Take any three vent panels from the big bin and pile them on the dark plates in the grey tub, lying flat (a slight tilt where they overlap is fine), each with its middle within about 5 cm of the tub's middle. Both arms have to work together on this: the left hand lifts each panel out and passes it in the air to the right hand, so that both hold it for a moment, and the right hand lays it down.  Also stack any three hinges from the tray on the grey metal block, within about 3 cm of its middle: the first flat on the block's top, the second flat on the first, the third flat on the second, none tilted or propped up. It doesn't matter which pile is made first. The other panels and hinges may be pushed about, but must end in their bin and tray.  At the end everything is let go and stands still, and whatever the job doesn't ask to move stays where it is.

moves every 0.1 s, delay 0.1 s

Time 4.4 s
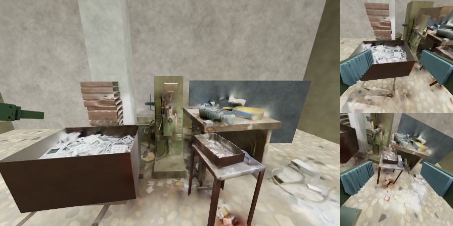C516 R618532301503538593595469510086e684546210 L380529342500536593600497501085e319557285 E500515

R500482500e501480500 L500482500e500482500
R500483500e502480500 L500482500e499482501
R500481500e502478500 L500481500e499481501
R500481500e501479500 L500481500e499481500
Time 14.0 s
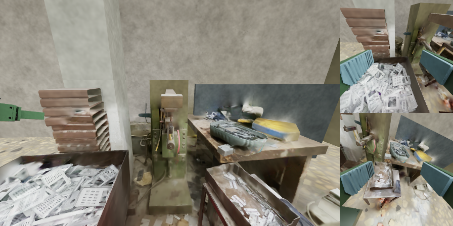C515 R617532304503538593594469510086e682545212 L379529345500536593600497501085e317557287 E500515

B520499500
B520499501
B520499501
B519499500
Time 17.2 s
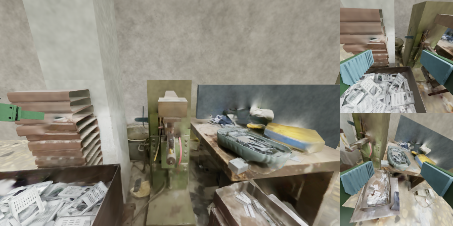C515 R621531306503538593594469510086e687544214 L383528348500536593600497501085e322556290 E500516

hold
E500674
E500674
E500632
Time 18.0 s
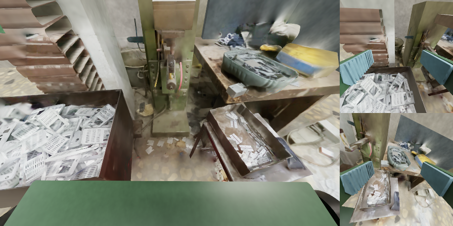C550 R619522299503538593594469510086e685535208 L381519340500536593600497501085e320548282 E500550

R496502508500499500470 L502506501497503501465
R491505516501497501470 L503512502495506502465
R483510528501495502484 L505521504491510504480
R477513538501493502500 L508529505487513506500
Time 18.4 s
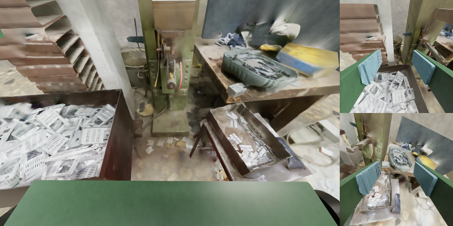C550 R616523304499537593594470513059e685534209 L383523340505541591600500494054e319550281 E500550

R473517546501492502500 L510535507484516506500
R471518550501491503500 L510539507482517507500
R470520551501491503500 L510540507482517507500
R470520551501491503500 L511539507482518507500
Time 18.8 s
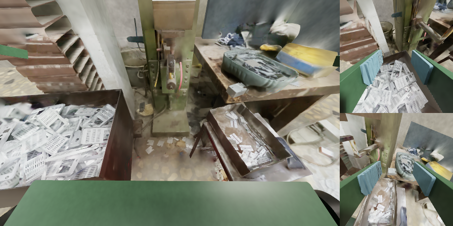C550 R604529324486533593593473524057e684524215 L386537343519562576595507470052e319555280 E500550

R466522548501490502500 L511540507482518507500
R463525545501489502500 L511540506482518507500
R456529534502486503500 L511539506482518507500
R450532523502485504500 L511539506482518507500
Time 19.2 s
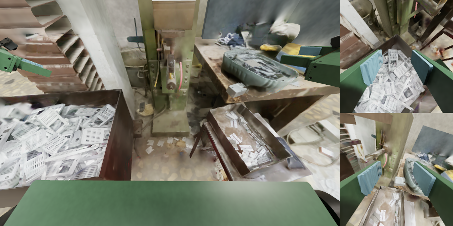C550 R589538343470529591590477537057e680508230 L391554346529581551583505444052e322557285 E500550

R447533506502484504500 L511539506482518507500
R446534493502484504500 L511539506482518507500
R448533482503485504500 L511539506482518508500
R449532477503485504500 L511539506482519508500
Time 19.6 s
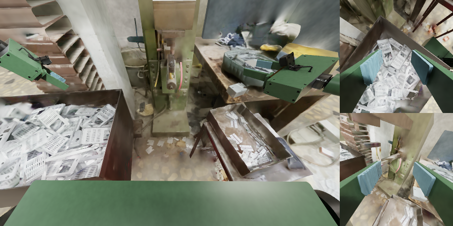C550 R567551345448523582581480556057e678509255 L395571348528594519565496424052e329559296 E500550

R449531474502485504500 L510539506482519507500
R450531474502485504500 L510538506482518507500
R449531474502485505500 L511538506482518508500e527494527
R449531474502486505500 L511538506483518508500e529491527
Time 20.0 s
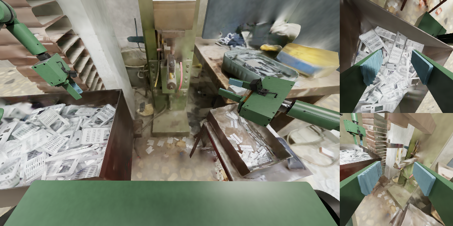C550 R546563335430515570568482571057e674521280 L399587351518597486542480412052e340561308 E500550

R448531473502485505500 L509541505483517508500
R448531472502485505500 L509545504483517508500
R449531471502485504500e462554550 L508547500486514506500
R449530472502485504500e460553541 L506546497490511504500e517505511
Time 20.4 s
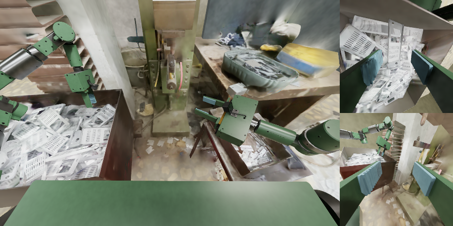C550 R524575323416507554553483583057e661542306 L403605353501592461523462410052e353562318 E500550

R457525477502488504500 L503543494494506503500e505502503
R466520481501490504500 L500539492497503502500
R477513487501493502500 L499537490
R485509491501495501500 L499538489
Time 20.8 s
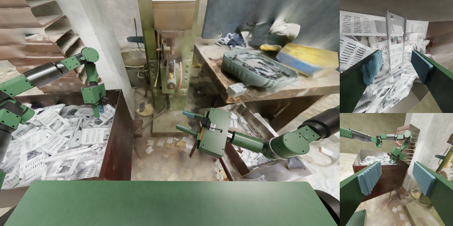C550 R509583316409501541540483590057e650559317 L404621351494589454517455412052e357565320 E500550

R492504496 L499531491
R498502499e495499503 L499525493e495506495
Re496496503 L499517495e496501497
L499511497
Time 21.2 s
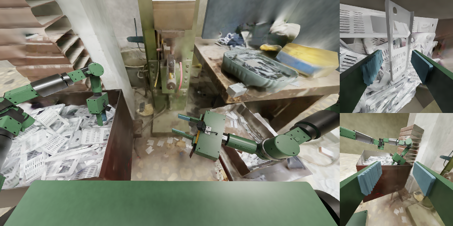C550 R505586313407500536536483592057e647562319 L403635347493588453516455412052e354571318 E500550

L499505499
hold
hold
hold
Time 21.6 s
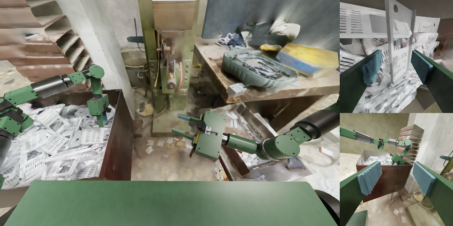C550 R505586313407500536536483592057e646562319 L403637346494588454516455412052e354572317 E500550

L500500499
L499501498
L499502498501499500500
L499502498
L499502498
L499502498501499499500
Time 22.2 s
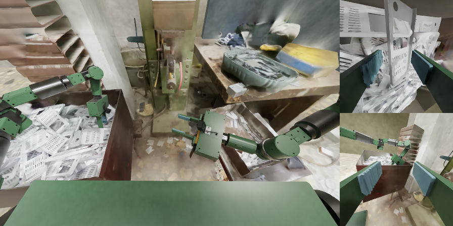C550 R505586313407500536536483592057e646562319 L403638345494589454517456412052e353572317 E500550

L498502498
L498502498
L499502498
L499502498501500500500
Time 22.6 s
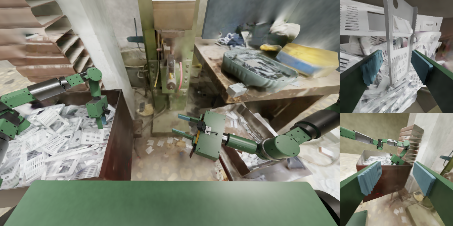C550 R505586313407500536536483592057e646562319 L402639344495589455517456412052e351573315 E500550

L499502498
L499502498
L499502498501499500500
L499503497
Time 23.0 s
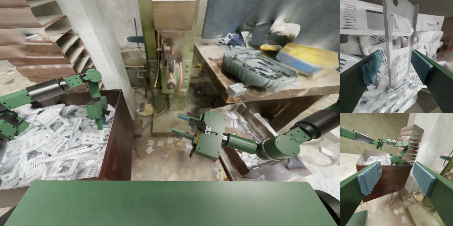C550 R505586313407500536536483592057e646562319 L402640344495590456517457411052e350573315 E500550

L499503498
L499502498
L499502498
L499503498
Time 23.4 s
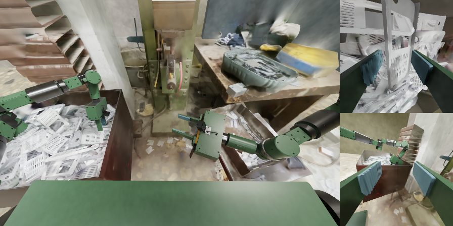C550 R505586313407500536536483592057e646562319 L401641343495590456518458411052e349574314 E500550

L500503498
L500502498
L500502498501500500500
L500503499
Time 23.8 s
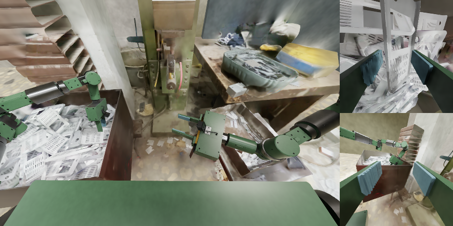C550 R505586313407500536536483592057e646562319 L401642342495590457518458411052e349574313 E500550

L500503499
L500503498
L499503498
L500503498
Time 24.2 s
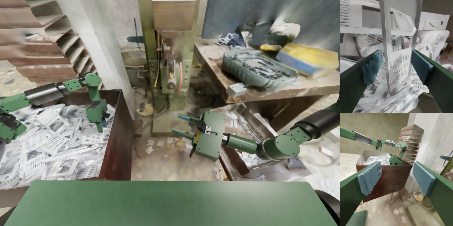C550 R505586313407500536536483592057e646562319 L401643342495590457518459411052e348575312 E500550

L500502499
L500502499
L500503498
L500503498
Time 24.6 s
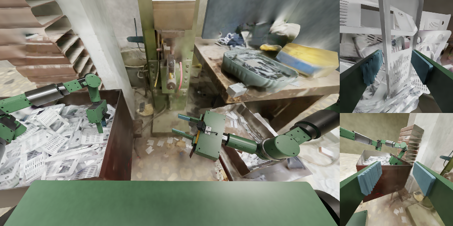C550 R505586313407500536536483592057e646562319 L401644341496590457518459411052e348576312 E500550

L500503498
L500503498
L500503499
L500502499
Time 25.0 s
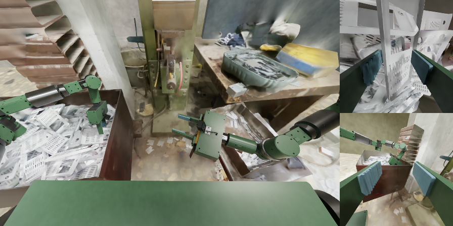C550 R505586313407500536536483592057e646562319 L401646340496590457518459411052e348576312 E500550

L500502498
L499502499
hold
hold
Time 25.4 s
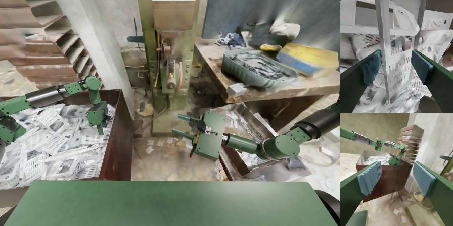C550 R505586313407500536536483592057e646562319 L401647340496590457518459411052e347577311 E500550

hold
hold
L501500498500500500460
L501500497500500500460
L500500498500500500463
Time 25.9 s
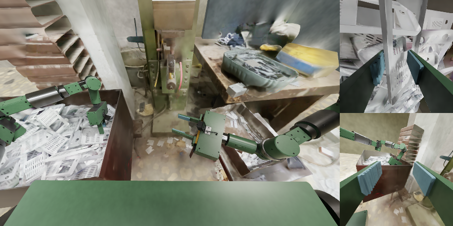C550 R505586313407500536536483592057e646562319 L401647340495591458518459410028e347577311 E500550

L500499500500500500480
L500499500500500500481
L500500499500500500481
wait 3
L500499499
L500498498
L500493495
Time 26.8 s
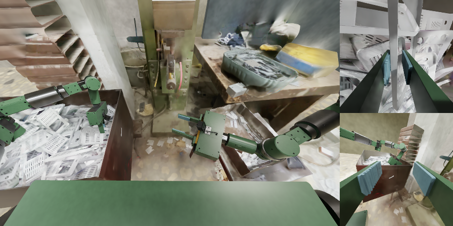C550 R505586313407500536536483592057e646562319 L401647340496591458518460410018e347577311 E500550

L499489493
L497483493499500500484
L495479494499500500487
L495475494500500500489
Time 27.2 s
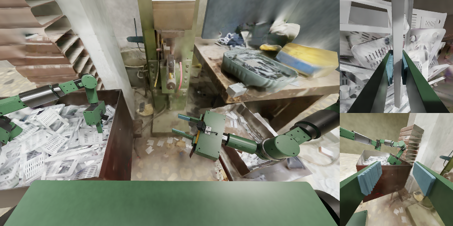C550 R505586313407500536536483592057e646562319 L400642337495590457518459411011e345575310 E500550

L494472492500500500489
Re496496503 L494467491500500500489
Re496495503 L494464490
L496458491
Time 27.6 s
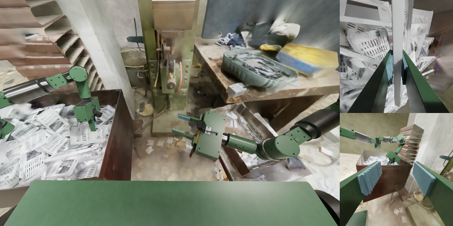C550 R505586313407500536536483592057e646561319 L398629333495590457518458411011e342569308 E500550

L496452493
L498445497501501500490
L500440500502502500490
L504438501503503499490e502455503
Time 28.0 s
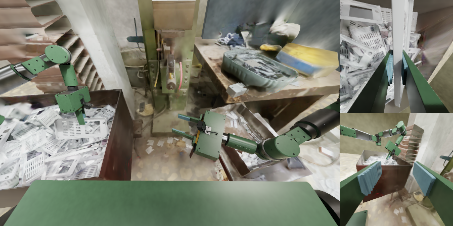C550 R505586313407500536536483592057e646561319 L396609330495590457517459411011e340560308 E500550

L508439501504503499490e504451503
L524448502508506497490
L539457502512511496490
L552475501514514496490
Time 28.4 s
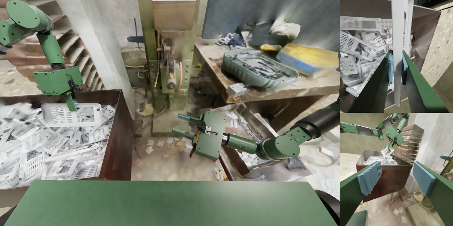C550 R505586313407500536536483592057e646560319 L403586331495594466509466406011e344544311 E500550

Re496495503 L559489501516514496490e526474515
Re496495503 L561497501516515495490e528479516
L561499501516515495490
L562500501516515495490
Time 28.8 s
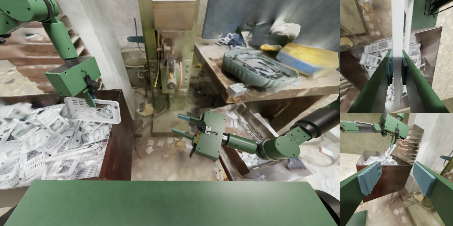C550 R505586313407500536536483592057e645559320 L428581331497599489487488401011e355535318 E500550

L562501500516515495490
R492499503 L551501500513513496490
R483499506 L541500500511510497490
R472499510 L528500500508507498490
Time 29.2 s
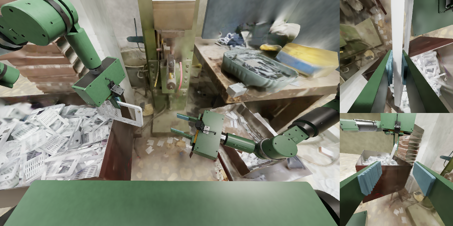C550 R503586314407500537536483592057e642559322 L451582332503600509468510406011e369531324 E500550

R464499514500501500500 L519500500505505499490
R468499511 L509500500502502500490
R476499507 L503499500
R488500503 Le500504501
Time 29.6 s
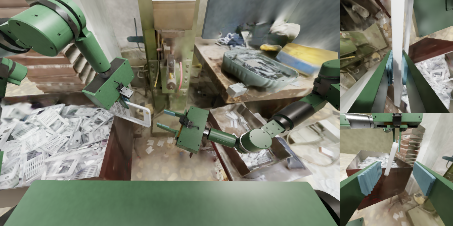C550 R491586319407500538537483591057e629559328 L458582331505599515463516409011e374530326 E500550

R497500501 Le500505501
hold
hold
hold
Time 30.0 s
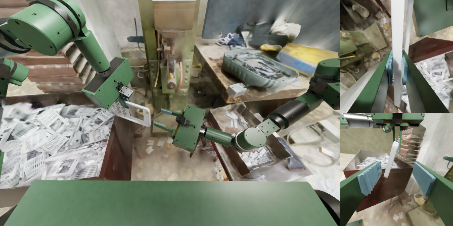C550 R489586320407500538537483591057e627559329 L458582332505599516463516409011e374531327 E500550

R495500500497500501500
R490500501494500502500
R483500501490500504500
R478501502488500505500
R476501502487500506500
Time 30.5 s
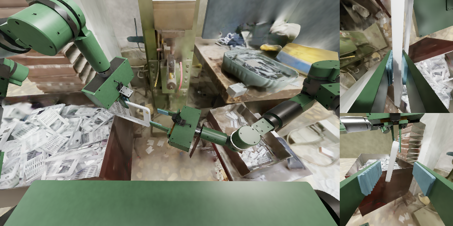C550 R484586321407500538538494592057e623562330 L458582332505599516463516409011e374531327 E500550

R476501502487500506500
R481501501489499504500
R486501501492499503500
R493500501496500502500
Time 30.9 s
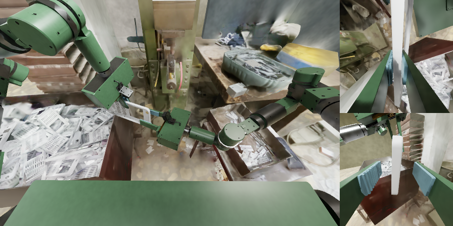C550 R475586322407500537537512592057e616568331 L458582332505599516463516409011e374531327 E500550

R498500499
hold
hold
hold
R500500500500500499460
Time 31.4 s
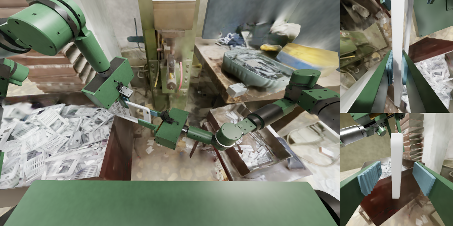C550 R474586322407499537537515592057e615569331 L458582332505599516463516409011e374531327 E500550

R500499500500500500460
R500499500500500500460
R500500500500500500477
R500500500500500500489
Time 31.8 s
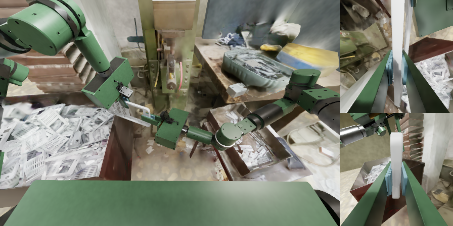C550 R474587322407500538537516592012e615569331 L458582332505599516463516409011e374531327 E500550

R500500501500500500489
R500500500500500500489
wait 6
L500500500500500500540
L500500500500500500540
L500500500500500500536
L500500499500500500516
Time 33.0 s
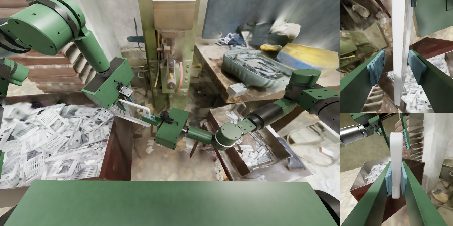C550 R474587322407500537537515592012e615569331 L458582332505599516463516409048e374531327 E500550

hold
hold
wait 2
L499495499
L499490499
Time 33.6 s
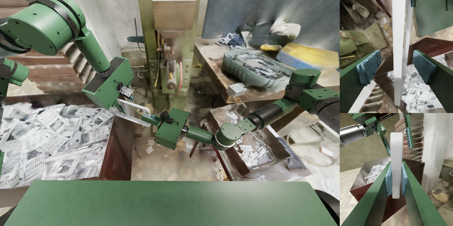C550 R474587322407500537537515592012e615569331 L458582332505599516463517408057e374530326 E500550

R508497497 L498482497
R516495493 L498475496
R530491490501500499490 L483472497502501499500
R541489488 L467472497504502499500
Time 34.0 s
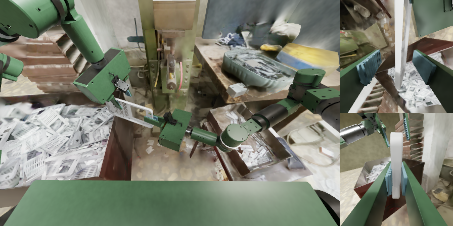C550 R479586319407500537537516592012e619567330 L456574330506599516463517409057e372527325 E500550

R551485493504502496490 L452480499506501499500
R557483498506503493490 L444488501507501499500
R559481502507503491490 L441499502507502499500
R560482504507503490490 L441508502508502499500
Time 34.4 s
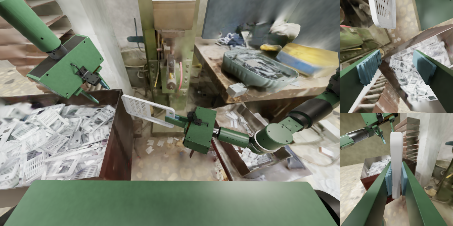C551 R500580316408505539539507592012e639553322 L436567330508597524460525412057e355529315 E500550

R560480505508503491490 L445521502509502499500
R560480504508503491490 L449530501509502499500e450549461
R560480504508504490490 L451535501508501498500e453553453
R560479505508504491490 L452538501508501498500
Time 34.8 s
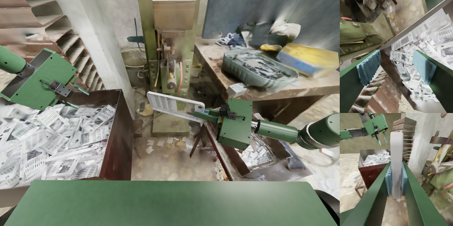C551 R525573317411514543542492590012e665530297 L414576331510593536457537418057e333545299 E500550

R560478505508503491490 L452539500508502499500
R560479504508503491490 L452538500508502499500
R559477507510504491490 L452538500508501499500
R558477509510504490490 L452539499507501499500
